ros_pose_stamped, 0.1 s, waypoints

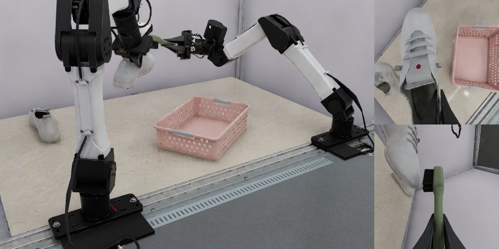R 509 -42 263, 15 97 18, 28 -22 94, 14. L 314 146 257, 40 -35 -85, -75 -66 -8, 6. Camera -721 591 555, 79 -46 -40, -51 -86 0
right_pose: {position: {x: 0.5091, y: -0.0421, z: 0.2626}, orientation: {x: -0.149, y: -0.622, z: -0.766, w: 0.059}}
right_gripper: {position: 0.0143}
left_pose: {position: {x: 0.3136, y: 0.1461, z: 0.2572}, orientation: {x: 0.871, y: -0.408, z: 0.264, w: 0.076}}
left_gripper: {position: 0.0059}

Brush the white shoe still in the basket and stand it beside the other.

right_pose: {position: {x: 0.5070, y: -0.0419, z: 0.2666}, orientation: {x: -0.149, y: -0.622, z: -0.767, w: 0.059}}
right_gripper: {position: 0.0000}
left_pose: {position: {x: 0.3136, y: 0.1461, z: 0.2572}, orientation: {x: 0.872, y: -0.407, z: 0.261, w: 0.074}}
left_gripper: {position: 0.0000}
